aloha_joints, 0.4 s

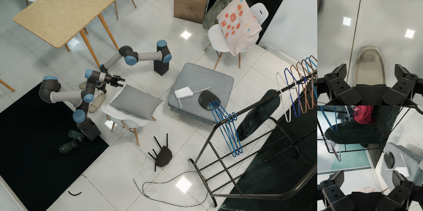R joints -140 -114 103 -150 -95 92, 291 -207 940, 77 54 -33, -27 -19 -94, 85. L joints -300 -18 56 231 -90 -221, -281 -171 102, 0 0 -100, 98 21 0, 85. Camera 1166 -756 2529, -30 33 -90, 75 67 0
[-5.228, -0.307, 0.984, 4.032, -1.571, -3.863, 1.00, -2.438, -1.988, 1.802, -2.613, -1.654, 1.604, 1.00]

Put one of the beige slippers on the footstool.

[-5.228, -0.249, 0.952, 4.007, -1.571, -3.858, 1.00, -2.438, -1.988, 1.802, -2.613, -1.654, 1.604, 1.00]
